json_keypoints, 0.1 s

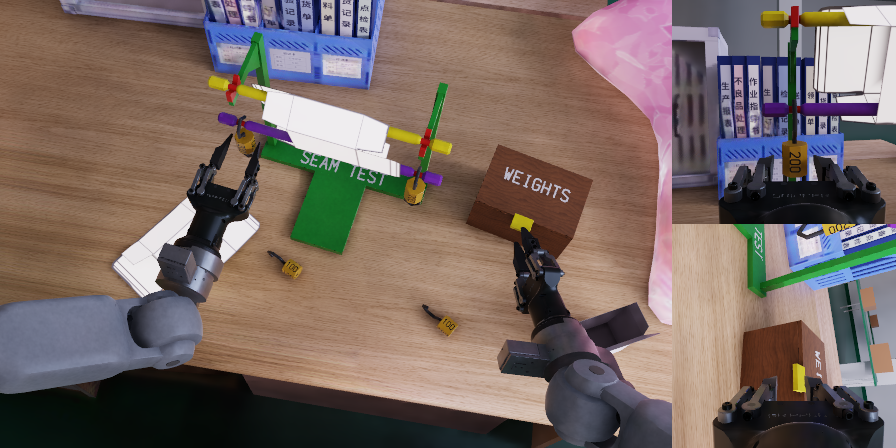R 563 -190 95, 87 29 -40, 44 -9 89, 29. L 596 247 167, 100 -10 0, -10 -100 0, 44. Camera 92 -6 1163, 38 8 -92, 21 -98 0
{"right": {"points": [458.1, -224.3, 143.4, 552.0, -187.8, 73.8, 573.3, -192.3, 117.1]}, "left": {"points": [476.8, 258.8, 167.0, 593.1, 215.4, 167.0, 599.4, 278.7, 166.9]}}

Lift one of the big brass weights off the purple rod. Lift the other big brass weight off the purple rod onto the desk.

{"right": {"points": [453.2, -225.9, 145.1, 547.3, -189.6, 75.8, 568.4, -194.1, 118.9]}, "left": {"points": [476.6, 258.8, 167.2, 592.9, 215.1, 167.2, 599.2, 278.9, 167.2]}}
